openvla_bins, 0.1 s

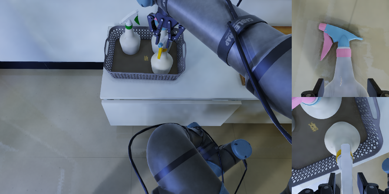R 62 -197 743, -10 67 74, 90 38 -22, 37. L 334 320 1062, -8 41 91, 28 88 -37, 67. Camera 1174, 1 -46 -89

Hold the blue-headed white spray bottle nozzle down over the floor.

128 125 125 128 128 128 133 127 132 137 128 128 128 196
